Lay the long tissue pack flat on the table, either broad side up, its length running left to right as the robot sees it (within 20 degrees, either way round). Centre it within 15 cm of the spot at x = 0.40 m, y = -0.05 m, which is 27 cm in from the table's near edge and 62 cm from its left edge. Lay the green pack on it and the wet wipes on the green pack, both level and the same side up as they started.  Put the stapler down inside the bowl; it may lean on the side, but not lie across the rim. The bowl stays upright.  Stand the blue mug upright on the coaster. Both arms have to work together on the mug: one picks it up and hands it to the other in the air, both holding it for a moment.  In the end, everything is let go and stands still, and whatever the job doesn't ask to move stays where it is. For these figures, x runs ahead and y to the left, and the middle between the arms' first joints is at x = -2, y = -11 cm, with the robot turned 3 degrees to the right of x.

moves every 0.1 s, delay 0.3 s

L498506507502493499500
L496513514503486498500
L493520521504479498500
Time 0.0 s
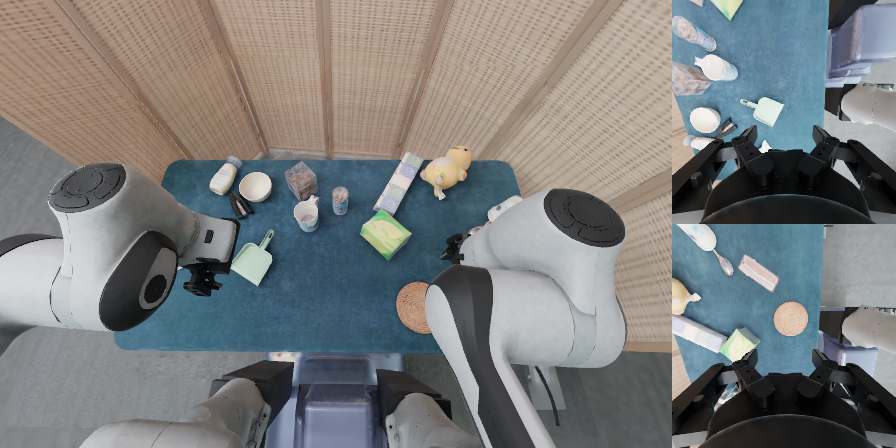C567 R557641277500600500495500400085e552555159 L435640285499600500493499400085e427555167

L492527524504475497500
L491530525504474496500
L492531525504473496500
L493531525504473497500
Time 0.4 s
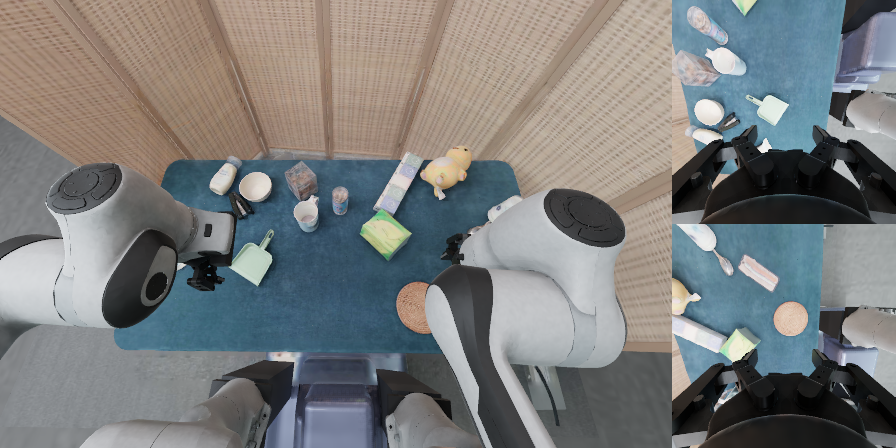C567 R557641277500600500495500400085e552555159 L433642290501600505509505401085e428554170

L493530525504473497500
L494530525504473497500
L493530526504473497500
L493530526504473497500
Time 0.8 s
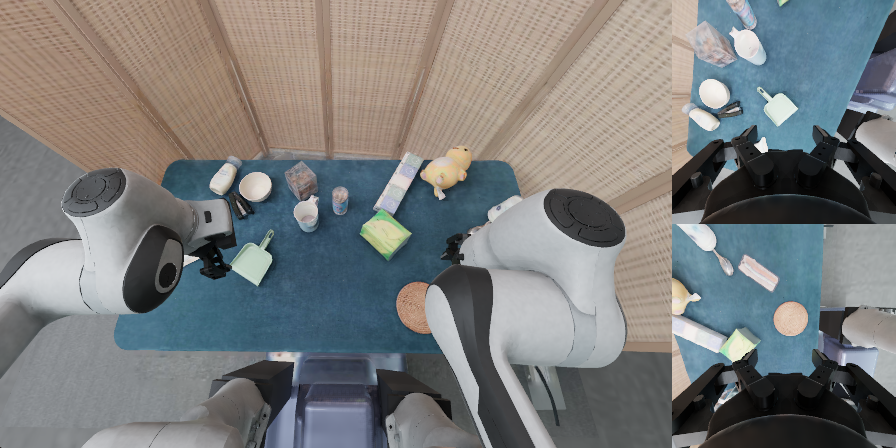C567 R557641277500600500495500400085e552555159 L430649298502599511535509407085e430552177

L492531525504472496500
L492531525504472496500
L492531525504473496500
L492531525504473496500
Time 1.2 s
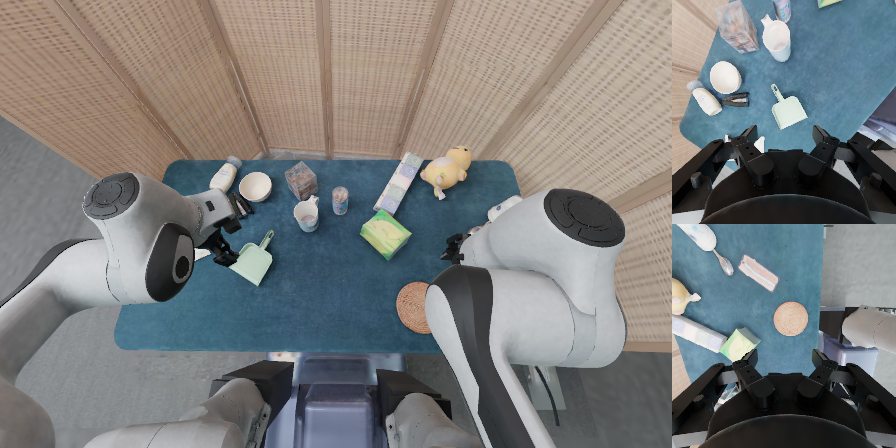C567 R557641277500600500495500400085e552555159 L428656306502599517558513420085e432549185

L493531526504473496500
L493530526504473496500
L493530527504473496500
L493529529504473496500
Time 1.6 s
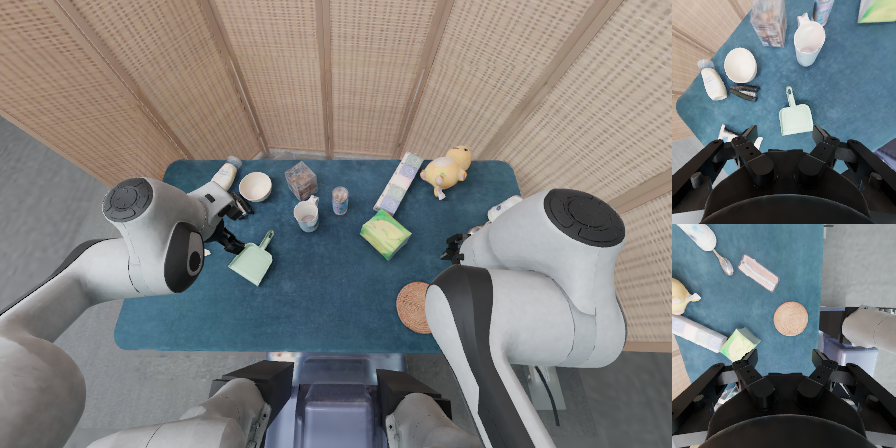C567 R557641277500600500495500400085e552555159 L425663313500597522578514438085e432548195

L492529530504473497500
L492529531504473497500
L492529532504474497500
L492529532504474496500
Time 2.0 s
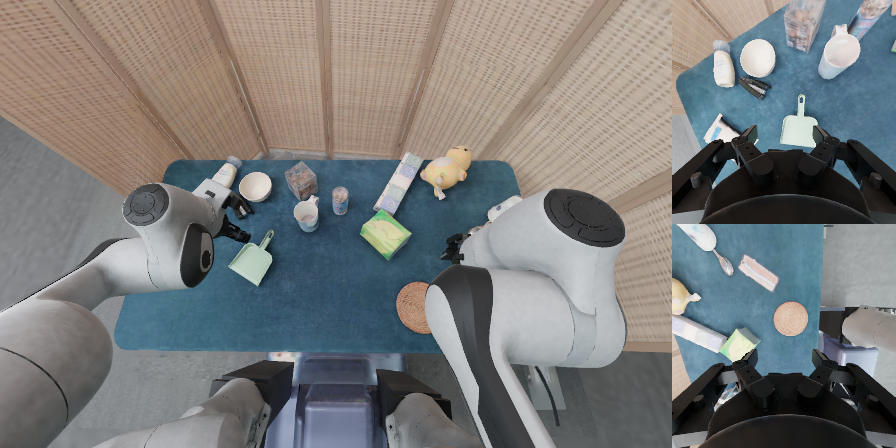C567 R557641277500600500495500400085e552555159 L423669318497596527590514459085e432548204

L492530532505474495500
L493530533505473495500
L494530532505473495500
L494530533505474495500
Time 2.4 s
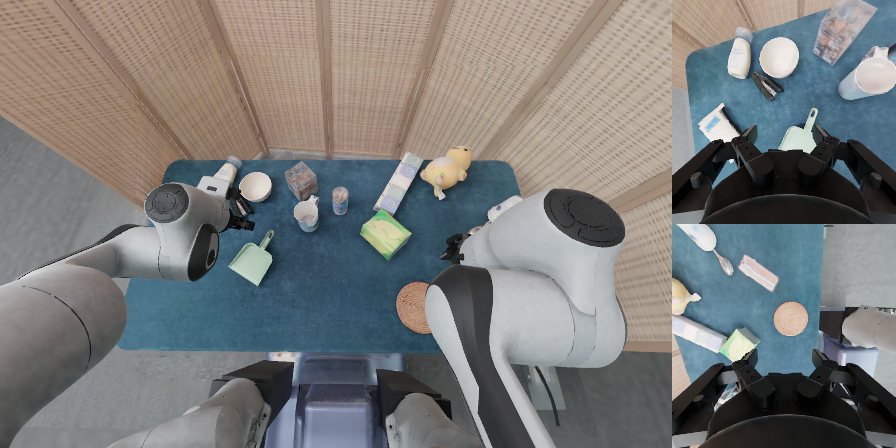C567 R557641277500600500495500400085e552555159 L420676327491595530598514488085e429549217

L493530533506474495500
L492531534506474495500
L494531533505474495500
L498525526504482496500
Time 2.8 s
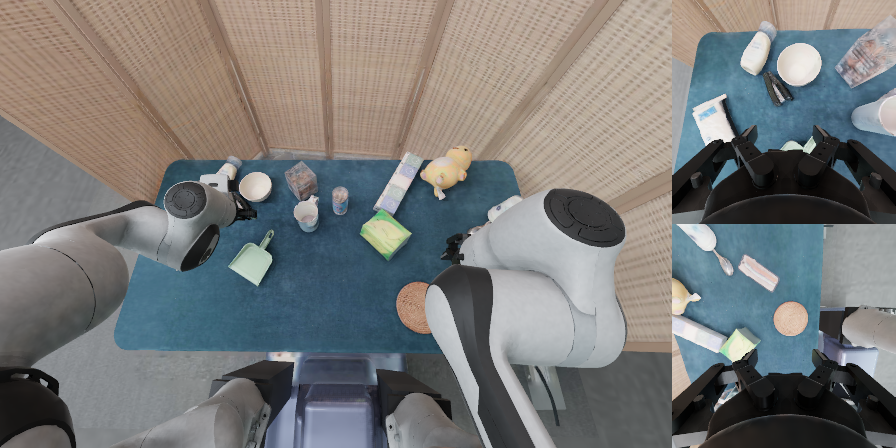C567 R557641277500600500495500400085e552555159 L418681333486594532599511512085e425552227

L498523524503484497500
L497521521503485497500
L496519519503485498500
L496517516502488499500
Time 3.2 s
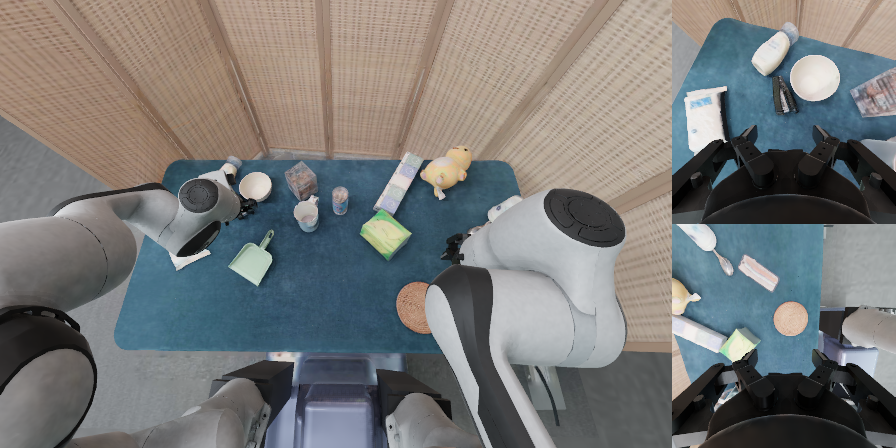C567 R557641277500600500495500400085e552555159 L416688341481592533593505537085e421556238

L497516514502490499500
L497515513501491500500
L497514512501491500500
L496514511501491500500
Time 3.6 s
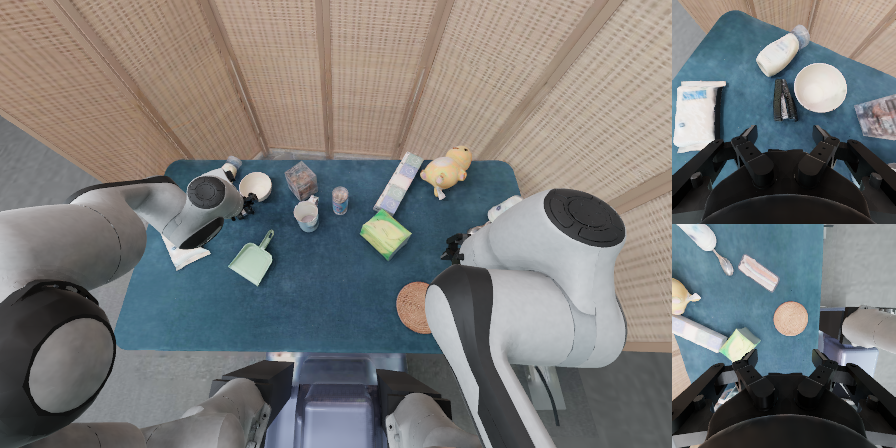C567 R557641277500600500495500400085e552555159 L415691345480592534587502548085e421559243

L496514511501492501500
L496513509500493501500
L497511507500495501500
L497509505499496502500
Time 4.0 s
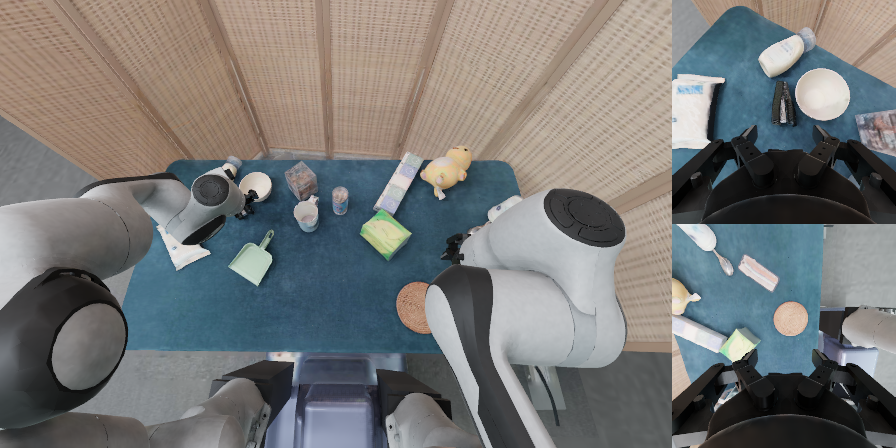C567 R557641277500600500495500400085e552555159 L414693348478592534583499555085e422560246

L497507504499498502500
L497506503
L497506502
L498507501
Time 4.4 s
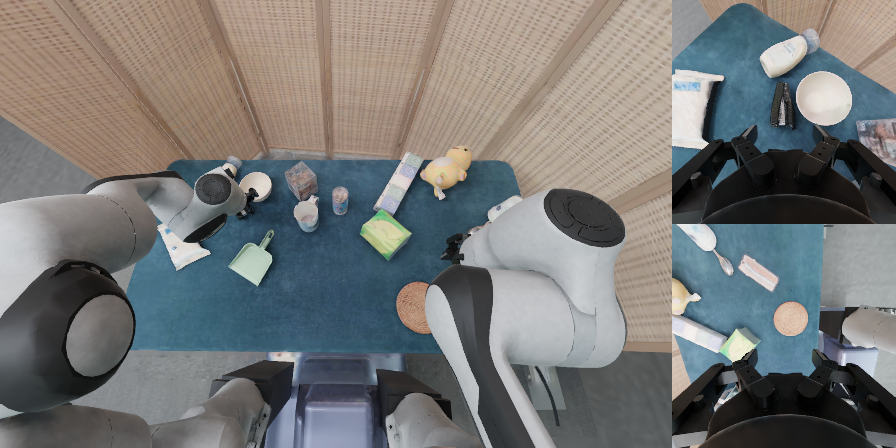C567 R557641277500600500495500400085e552555159 L414695349478592534581498558085e422561247

L498507501
L498507501
L498507501
L498507501
L498506501
L498506501
L499504502
L498502502
